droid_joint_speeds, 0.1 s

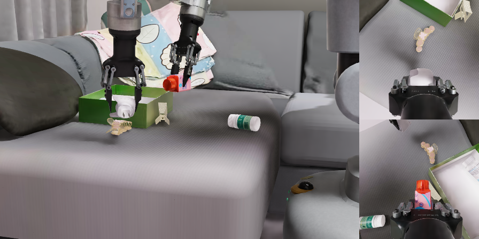R joints -123 -68 67 96 104 -28 -8, 489 -31 120, 12 30 -95, 90 -43 -3, 37. L joints -60 -65 134 -82 -96 21 27, 544 248 92, 11 -14 -98, -85 -52 -2, 56. Camera 105 1296 297, 27 -94 -20, -96 -28 0

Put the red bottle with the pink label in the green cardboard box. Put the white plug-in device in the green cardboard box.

[-0.03, -0.03, -0.05, -0.26, 0.54, -0.11, 0.20, 1.00, 0.00, 0.00, 0.00, 0.00, 0.00, 0.00, 0.00, 0.85]
